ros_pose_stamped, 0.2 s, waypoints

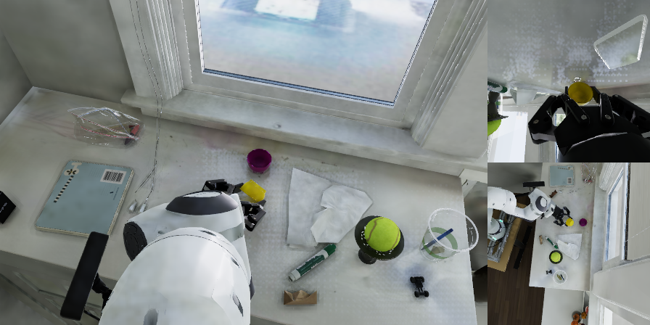R 543 185 26, 78 -20 -59, 27 96 3, 59. Camera 124 8 761, 54 25 -80, 44 -90 1
pose: {position: {x: 0.5432, y: 0.1850, z: 0.0258}, orientation: {x: 0.126, y: 0.883, z: -0.048, w: 0.450}}
gripper: {position: 0.0594}

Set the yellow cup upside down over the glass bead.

pose: {position: {x: 0.5201, y: 0.1859, z: -0.0022}, orientation: {x: 0.116, y: 0.892, z: -0.053, w: 0.433}}
gripper: {position: 0.0191}
